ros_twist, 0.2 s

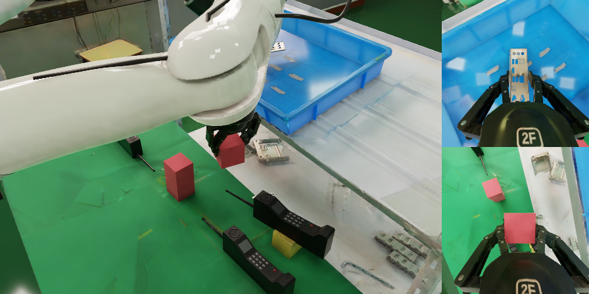R 459 -150 236, 14 32 -94, 95 -32 3, 60. L 732 39 352, 63 -41 -66, -61 -79 -9, 46. Camera 2 -675 817, 49 59 -64, 77 -64 -1

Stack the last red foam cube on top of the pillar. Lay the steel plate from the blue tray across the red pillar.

right_twist: {linear: {x: -0.009, y: 0.116, z: -0.079}, angular: {x: 0.00, y: 0.01, z: 0.45}}
right_gripper: {position: 0.047}
left_twist: {linear: {x: 0.000, y: 0.000, z: 0.000}, angular: {x: 0.00, y: 0.00, z: 0.00}}
left_gripper: {position: 0.034}
